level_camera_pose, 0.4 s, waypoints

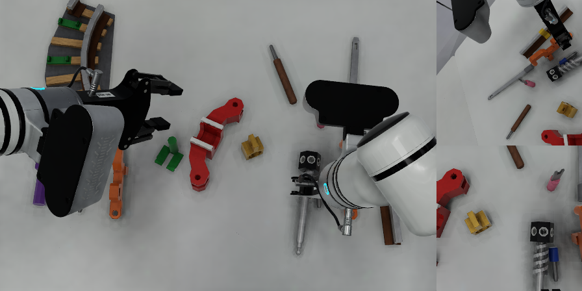R 138 685 190, -3 98 21, 100 5 -8, 4. L -65 540 254, 58 70 40, -36 67 -65, 40. Camera 790, 0 93 35, 100 0 0
R534671297497598521600505492004 L484635314558570540464567435040

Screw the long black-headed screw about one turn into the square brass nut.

R536671297468593519594534492022 L481638314567564537487559421033
